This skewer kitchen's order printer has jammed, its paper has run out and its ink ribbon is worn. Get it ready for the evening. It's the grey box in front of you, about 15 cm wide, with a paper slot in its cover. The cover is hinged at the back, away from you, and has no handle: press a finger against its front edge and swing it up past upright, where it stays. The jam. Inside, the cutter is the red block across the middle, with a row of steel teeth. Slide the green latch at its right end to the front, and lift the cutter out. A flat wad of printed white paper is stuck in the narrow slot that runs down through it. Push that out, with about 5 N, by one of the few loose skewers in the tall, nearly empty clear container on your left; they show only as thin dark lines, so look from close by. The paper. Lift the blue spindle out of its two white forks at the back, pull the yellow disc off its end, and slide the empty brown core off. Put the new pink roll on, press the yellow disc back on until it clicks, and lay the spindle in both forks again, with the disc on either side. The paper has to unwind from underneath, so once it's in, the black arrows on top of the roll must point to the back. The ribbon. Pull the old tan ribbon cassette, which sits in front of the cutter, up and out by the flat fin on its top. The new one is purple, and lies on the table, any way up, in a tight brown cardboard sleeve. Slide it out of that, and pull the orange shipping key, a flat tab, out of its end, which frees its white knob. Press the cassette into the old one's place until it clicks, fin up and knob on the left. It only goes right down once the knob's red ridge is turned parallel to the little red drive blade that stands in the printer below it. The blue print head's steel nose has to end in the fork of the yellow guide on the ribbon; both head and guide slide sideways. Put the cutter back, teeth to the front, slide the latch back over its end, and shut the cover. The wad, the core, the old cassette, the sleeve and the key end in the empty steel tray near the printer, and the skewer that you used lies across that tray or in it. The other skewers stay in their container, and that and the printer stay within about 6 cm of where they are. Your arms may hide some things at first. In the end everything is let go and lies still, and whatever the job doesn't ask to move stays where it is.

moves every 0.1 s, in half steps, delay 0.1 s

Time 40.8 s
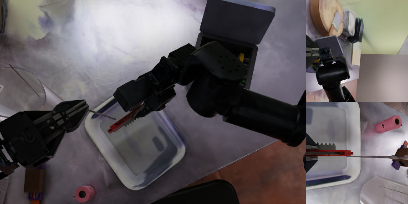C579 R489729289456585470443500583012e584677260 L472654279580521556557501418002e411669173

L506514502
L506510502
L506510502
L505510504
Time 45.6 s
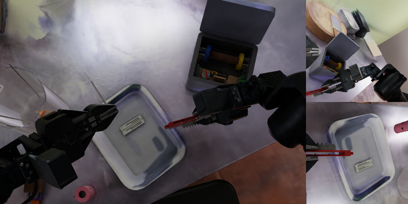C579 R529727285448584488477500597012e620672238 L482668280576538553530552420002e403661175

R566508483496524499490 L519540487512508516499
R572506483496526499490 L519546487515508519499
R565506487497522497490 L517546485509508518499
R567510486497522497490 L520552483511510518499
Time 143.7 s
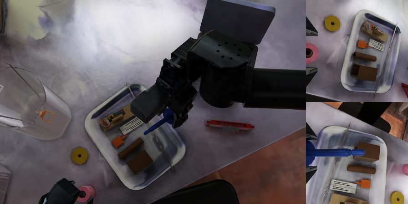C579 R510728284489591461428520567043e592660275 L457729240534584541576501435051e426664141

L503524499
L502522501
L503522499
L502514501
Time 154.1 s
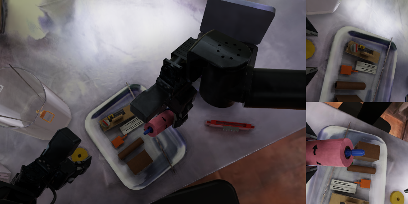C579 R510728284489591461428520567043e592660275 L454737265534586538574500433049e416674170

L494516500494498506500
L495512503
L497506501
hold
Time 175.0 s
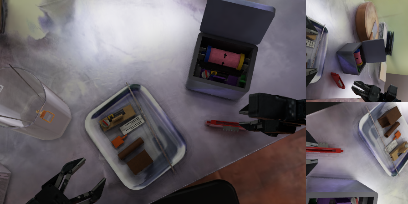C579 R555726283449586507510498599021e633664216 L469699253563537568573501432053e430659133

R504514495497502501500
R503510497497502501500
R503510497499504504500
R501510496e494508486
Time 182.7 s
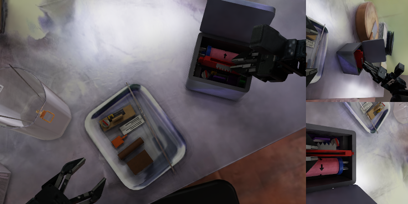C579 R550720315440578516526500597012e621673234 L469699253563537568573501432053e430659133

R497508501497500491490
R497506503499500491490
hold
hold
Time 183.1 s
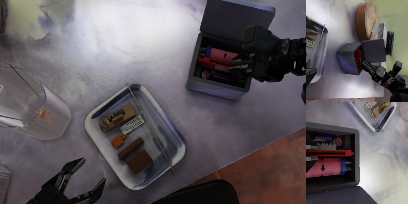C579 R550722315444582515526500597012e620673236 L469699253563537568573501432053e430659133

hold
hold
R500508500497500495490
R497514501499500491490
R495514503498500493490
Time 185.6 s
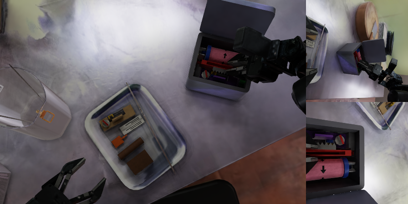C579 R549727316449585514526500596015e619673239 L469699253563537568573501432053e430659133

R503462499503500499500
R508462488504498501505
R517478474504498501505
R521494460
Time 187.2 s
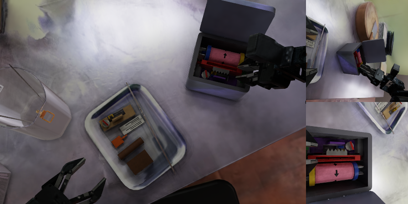C579 R555724311449585514527500596028e624671234 L469699253563537568573501432053e430659133

R499474497502500501515
R496488499
R499498496
R499498497
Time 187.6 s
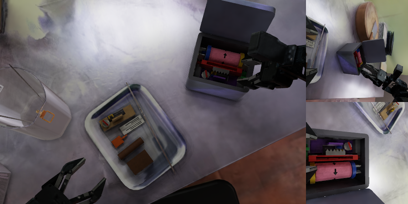C579 R555721311449585515527499596043e624670234 L469699253563537568573501432053e430659133

hold
R498496499
R498496499
R498498499
R498498499
R498496499
R498496499
R498498499
R498498499
R520464502506502508500
R542430507510506514500
R550438520517510520500
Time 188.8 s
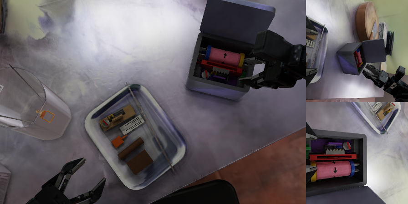C579 R557717312446582518528498596043e625670231 L469699253563537568573501432053e430659133

R542458526521512526500
R538474527518516529507
R537476528518516529507
R538474531520516529507
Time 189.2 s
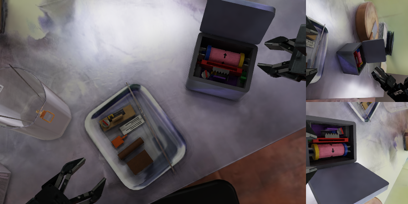C579 R565707318435568534537490592047e625672220 L469699253563537568573501432053e430659133

R538474531520516529500
R536474539518516531500
R534474544518516531500
R515482559504516522500
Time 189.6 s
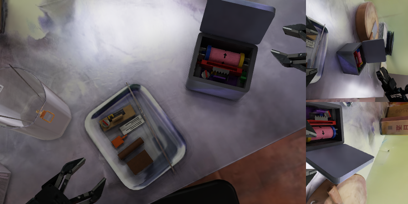C579 R572702326427547550550487586052e619677214 L469699253563537568573501432053e430659133

R497494570488512517500
R483490568488506513500
R460490548496502507500
R433490531
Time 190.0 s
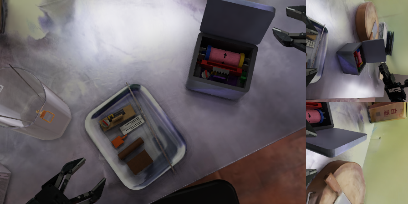C579 R572701338427542553558497582052e615680222 L469699253563537568573501432053e430659133

R438494516
R464488487516494497500
R484486465530492491500
R487496448533490489490
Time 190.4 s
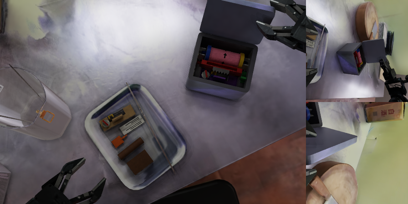C579 R563699338426538556555486582052e612682222 L469699253563537568573501432053e430659133

R490500446533488489490
R490506444531486487488
R492510447530488486493
R492514447530488486494e496498453
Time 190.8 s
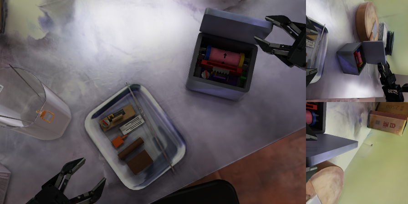C579 R561699329425531558547464581040e613682212 L469699253563537568573501432053e430659133

R491518449531490487500
R494522454531492487500
R494526454530492486500
R494530458530492484500
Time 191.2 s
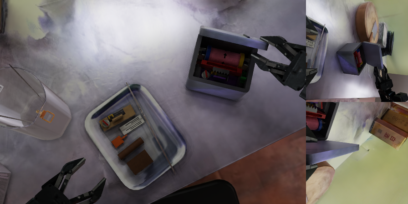C579 R559701320424525560536440572036e612681204 L469699253563537568573501432053e430659133

R494534460530492484500
R493536462530492484500
R492538464530492484500
R495540469530492484500
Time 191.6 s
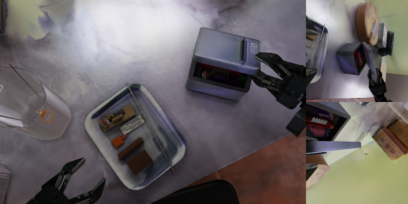C579 R558708313423520561524421556036e612681201 L469699253563537568573501432053e430659133

R498540474530494484500
R505538478528496484500
R510536480526496485500
R533516481515498492500
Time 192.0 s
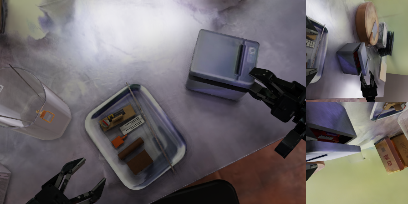C579 R558718306423516561509407536036e611681200 L469699253563537568573501432053e430659133

R550496482
R540496487
R531490487501500498515
R528484484500498500515
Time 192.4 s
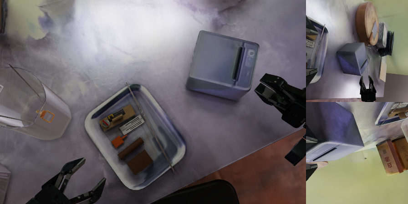C579 R565718304423515562509407534038e613680199 L469699253563537568573501432053e430659133

R528482484500498500509
R523486486
R519488487
R514490490498500499500
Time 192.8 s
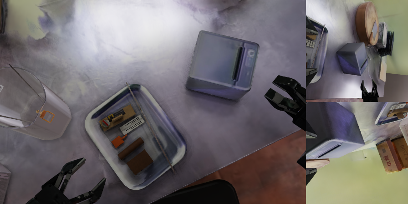C579 R570715301423515562509407535049e616677197 L469699253563537568573501432053e430659133

R511490491
R509492492
R508492494
R508492494
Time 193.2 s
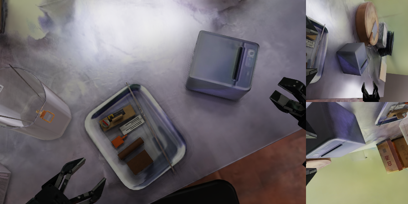C579 R572714300423516562509407535049e617676196 L469699253563537568573501432053e430659133

R508492494
R506494495
R503494497
R501494498
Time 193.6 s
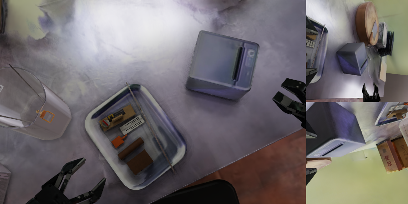C579 R574713299423516562509407536049e618675195 L469699253563537568573501432053e430659133

R501496498
R498496499
R498496499
R498496499
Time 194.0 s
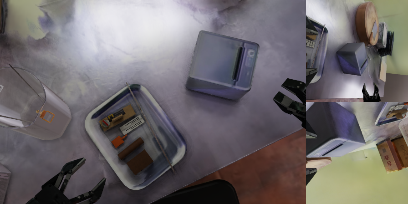C579 R574713299423516562509407535049e618675195 L469699253563537568573501432053e430659133

R498496499
R498496499
hold
hold
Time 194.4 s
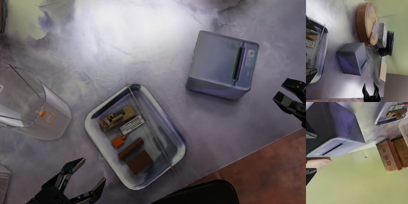C579 R574713299423516562509407535049e618675195 L469699253563537568573501432053e430659133

hold
hold
hold
hold
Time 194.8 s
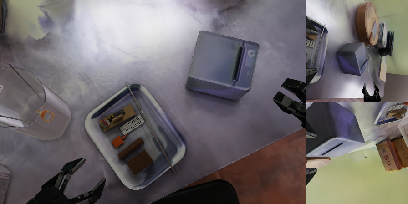C579 R574713299423516562509407535049e618675195 L469699253563537568573501432053e430659133

done
